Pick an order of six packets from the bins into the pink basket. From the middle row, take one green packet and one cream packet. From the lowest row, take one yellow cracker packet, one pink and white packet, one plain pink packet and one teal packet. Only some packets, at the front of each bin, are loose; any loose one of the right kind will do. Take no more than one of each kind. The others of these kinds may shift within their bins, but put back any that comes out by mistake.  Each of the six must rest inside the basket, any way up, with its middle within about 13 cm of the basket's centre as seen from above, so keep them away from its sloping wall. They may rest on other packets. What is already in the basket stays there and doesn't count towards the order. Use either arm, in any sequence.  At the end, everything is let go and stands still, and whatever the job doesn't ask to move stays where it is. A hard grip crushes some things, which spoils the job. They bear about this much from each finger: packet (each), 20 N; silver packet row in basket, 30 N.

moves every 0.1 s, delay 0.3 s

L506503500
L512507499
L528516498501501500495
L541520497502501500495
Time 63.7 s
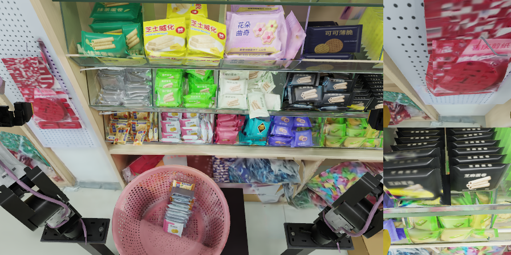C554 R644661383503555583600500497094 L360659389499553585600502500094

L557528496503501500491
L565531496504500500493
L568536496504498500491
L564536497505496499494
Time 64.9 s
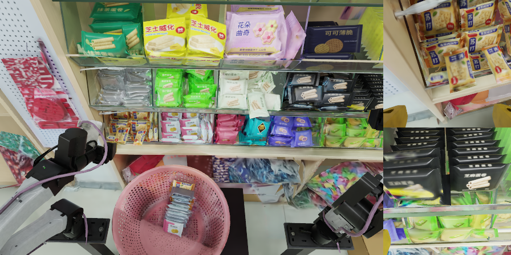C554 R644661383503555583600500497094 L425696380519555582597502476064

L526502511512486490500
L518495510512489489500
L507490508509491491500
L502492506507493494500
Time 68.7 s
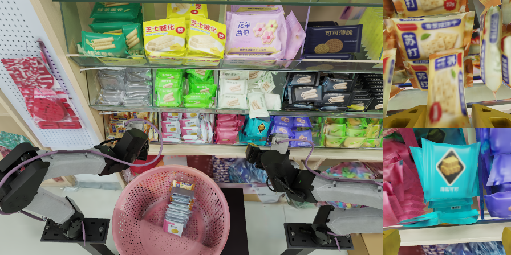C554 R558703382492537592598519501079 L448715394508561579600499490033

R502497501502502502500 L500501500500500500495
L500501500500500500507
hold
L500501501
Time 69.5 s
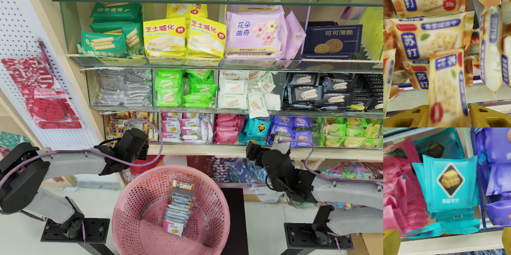C554 R558700382493533594597522499079 L448716394508561579599499490030

L499475471
L497474467
L492482472500496501500
L489489479500495502500
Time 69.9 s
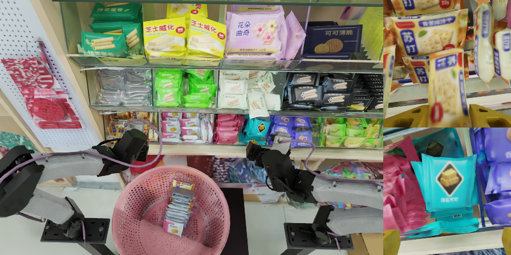C554 R558701382494533594597522499079 L449713390510562578599499487030

L488494489500494502500
L489495495501495502500
L492494498502495501500
L494492499502496500500
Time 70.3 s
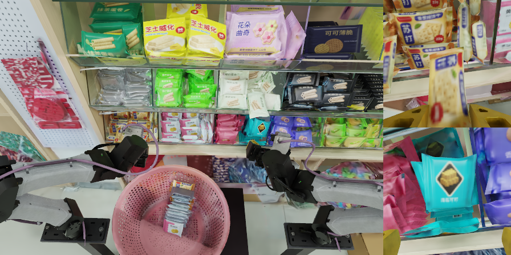C554 R558701382494533594597522499079 L450708382512562577599498486030

L495491499503496500500
L496491500503497499500
L496492500502498499500
L497495500
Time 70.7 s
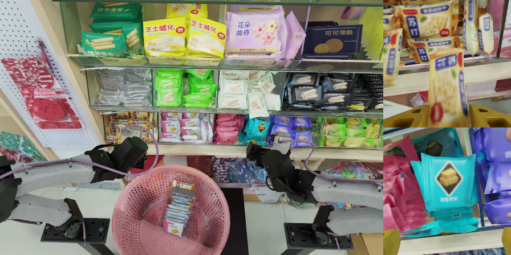C554 R559701382494533594598522499079 L449709381509563577599500488030

L498498500
hold
hold
hold
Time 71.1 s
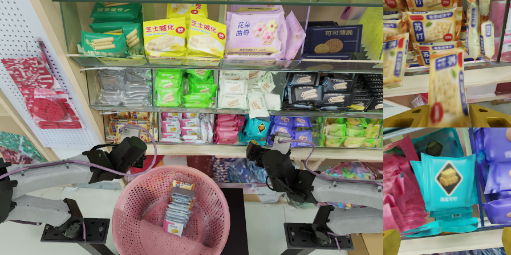C554 R559701382494533594598522499079 L448706381509562578599499490030

hold
R497499504 L500501493
R494498508501498501500 L501501486498500500500
R492498518501497502500 L503505465496500501500
R491498527502497502500 L503510449493499501500
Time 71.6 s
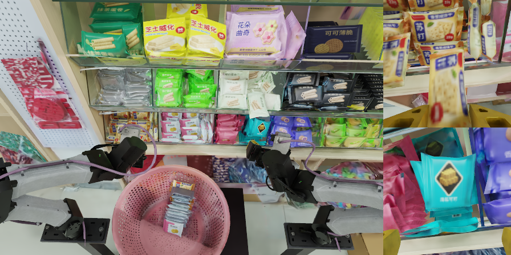C554 R559701382494533594598522499079 L448706381508562578600499490030

R492499533502498501500 L507523432489497502500
R490497534503497502500 L507534425486494503500
R489493532503497503500 L508544421484492504500
R489491529504498503500 L505548421483490505500
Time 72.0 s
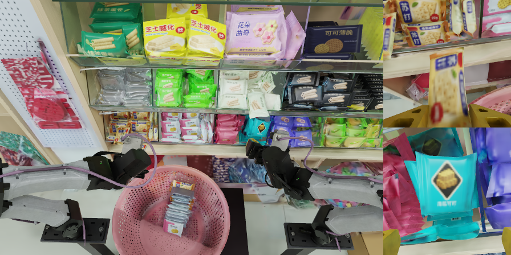C554 R559704386494535593598521498079 L452707369513565575599498485030

R490491523504498502500 L505549424483489504500
R492493519503499502500 L506550425483488503500
R494493514503499501495 L503558439484489502500
R495494510502499501495 L500564453486490503500
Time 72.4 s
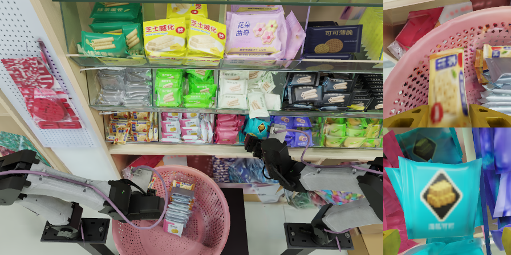C554 R559706394495536593598521498079 L460719343512575565598499482030

R495494508502499501494 L496567475490491502500
R495494508502499501494 L495567489493493502500
R495494508502499501494 L492554498495496502500
R495494508502499501494 L491542501496498502500
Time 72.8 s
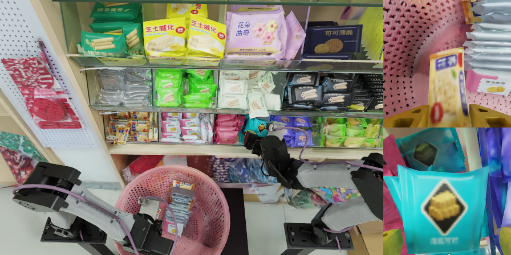C554 R558706396495535593598521498074 L465736324508583555599498488030

R496493507502499501494 L492525501497499502500
R497494505502499501494 L490517501498499503500
R499497503501500500494 L485512502499500505514
R499500501500500500494 L482510502499500507512
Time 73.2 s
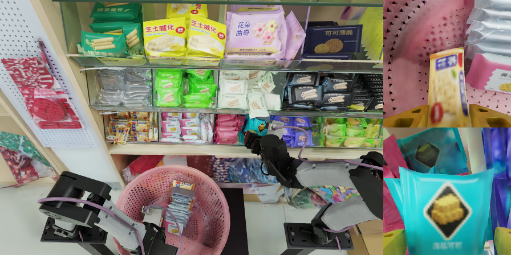C554 R558706398494535593598522498066 L466751322508585552600496492030

R500501500500500499494 L480503500499500508507
R500501500500500500494 L479495498500500509500
R500501500500500500494 L482473497500502510500
R500501500500500500494 L487452496500504509500
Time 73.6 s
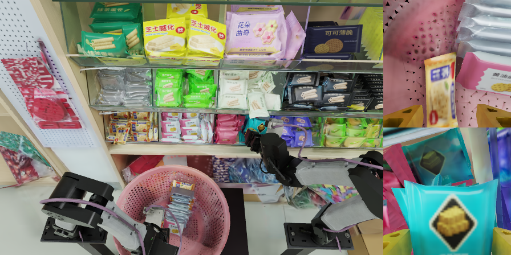C554 R557705399493534594597522499058 L468752322510586551599492492041

R500501500500500500494 L500446515500515513500
R500501500499500500495 L505452537502524520500
R501501500499500500507 L504465557504532529500
R501501501 L506471563505538532500
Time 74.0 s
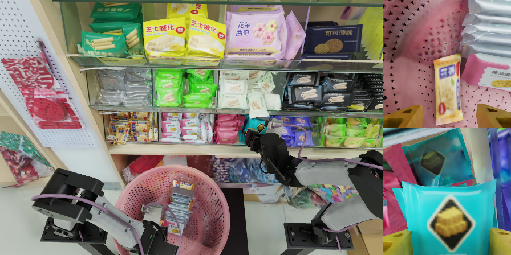C554 R557705399493533594598522499054 L468743321509586550599495491041

R501500498 L512470561504543532495
R501498495 L517468559503545530495
R500495487 L519467559503546530494
R500492479 L519471559502546531495
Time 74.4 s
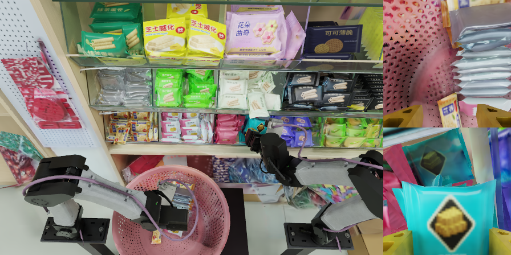C554 R557705399493533594597522499053 L474731338505586551594512469041

R500491469 L519475558502546532500
R502494462 L519478557501546532500
R506501461499504498500 L520478556500545532500
R510507464498505497500 L521478555499545531500
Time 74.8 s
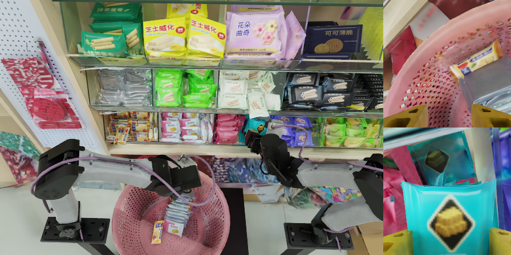C554 R556702396491533594597522501053 L483718359506585553573533439033

R513509474498506497500 L519482548498541528500
R515509481498506497500 L516486541498538526500
R515508489499506497500 L510494526497530521500
R513507492499504498500 L507499516496523517500
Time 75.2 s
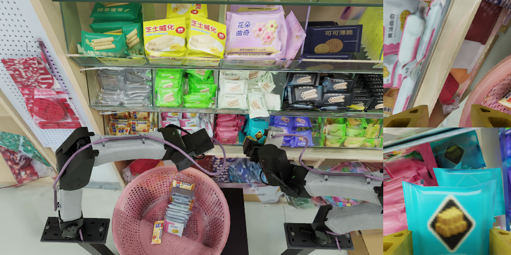C554 R552699385488532594597524504054 L491708380505583555535550421033

R511506494500503498500 L502505504496515512500
R509505495500503498500 L502507499496510508500
R508505495500503498500 L500509497496506505500
R508504495 L501508498496504503500
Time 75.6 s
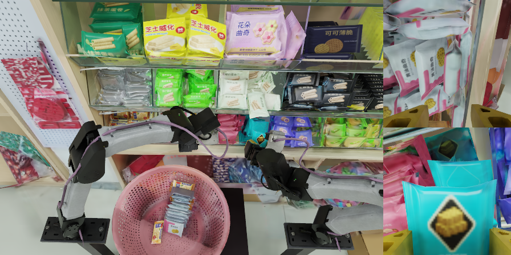C554 R554700383491534594597523501054 L495703391504583555505555416033

R507504496 L503508498497503502500
R505502498 L503507499497502501500
R502501499 L503506499497502500500
L501503499
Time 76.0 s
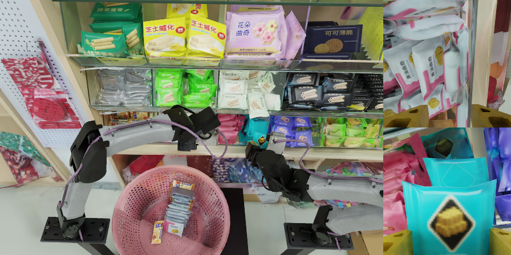C554 R555701382493534594598522499054 L495704391503584554498554416033

hold
hold
hold
hold
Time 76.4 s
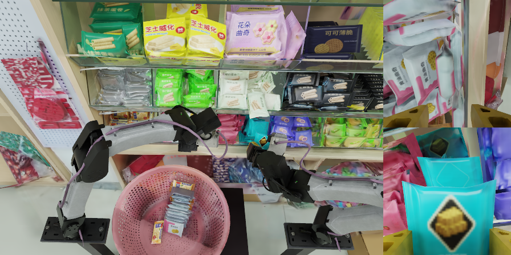C554 R556701381495534594598521498054 L495705390503586551496551414033

R496502496498498499500 L502502504
R493504492497496498500 L504505508502500498500
R482508480492492495500 L505514516
R474511471488488492500 L505523521
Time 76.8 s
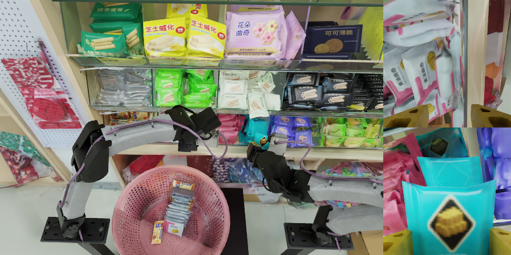C554 R556701381494534594598521498054 L495705390503586551496551414033

R463514459483484489500 L502530519
R457519452479481486500 L500531515499500502500
R456527446476480482500 L500525508
R458532443474479480500 L500518505
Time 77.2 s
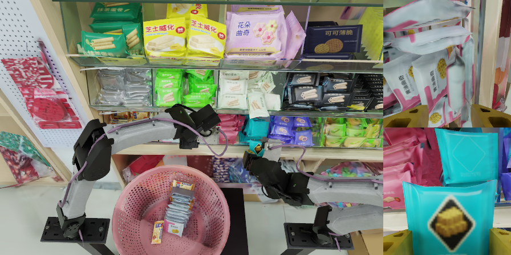C554 R550704374487541590599515507054 L496708395505585553498553415033

R460532441474479479500 L499514504
R461531440473479479500 L497514504
R460530439473479480500 L496512504499499502495
R460530438473478480500 L496512505499499502495
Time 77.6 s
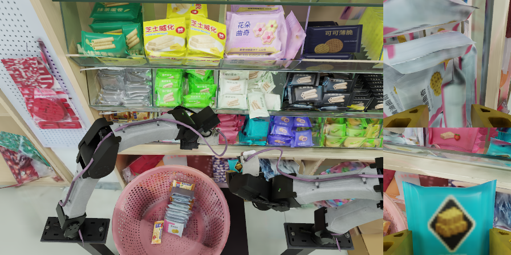C554 R534710358476561575596503528054 L497714397505585552497552415033

R460530437472478479500 L495512505499499502495
R460530436472476478500 L495511505500499502495
R461531436473476478500 L495509506500499501495
R464533437473475479500 L495508506500498501495
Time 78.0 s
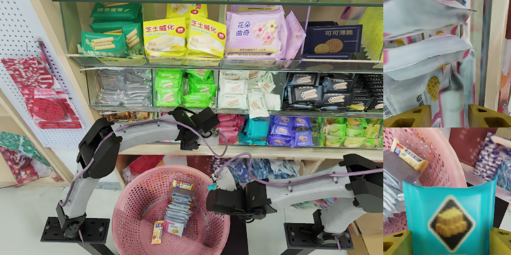C554 R518718340475582552587496549054 L497715398505585552496552415028

R473543446477478481500 L495509505500498501495
R481552456480481483500 L495509506500498501495
R491559470486487487500 L496507505500498501495
R495560480490491491500 L497505504500499500495
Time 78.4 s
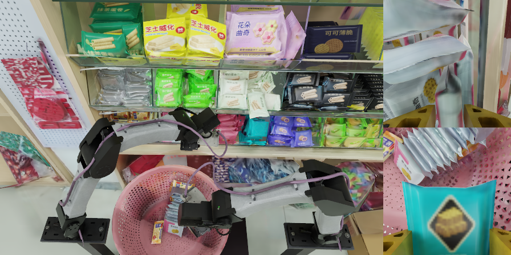C554 R503727322481595526573496568054 L497716398505586551495552414021

R495556488493494496500 L497503503500499500495
R493554493495496499500 L498503503500499500495
R496546495496497500500 L498502503500499500495
R498539496496497499500 L498502503500499500495
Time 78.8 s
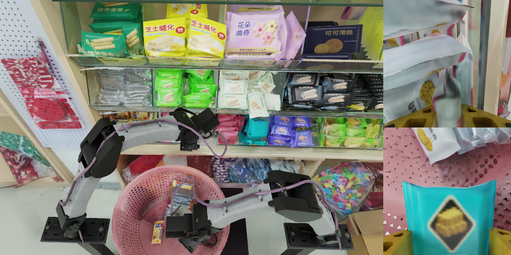C554 R499745314492599512565496576054 L496717398504586551495551414015

R499525497497497499500 L498502503500499500507
R499515497497498499500 L498502503
R501510498497498499514 L498502503
R504509498497498498511 L498502503
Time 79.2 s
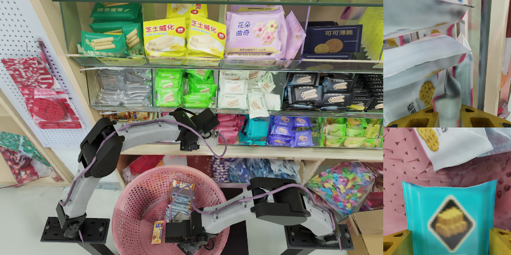C554 R498757313491599511564497577054 L496717398504586551495551414012

R506502498497498497506 L498499501
R508495497497498496500 L498496499
R509475497498499496500 L497490496
R508455496499499497500 L497484492
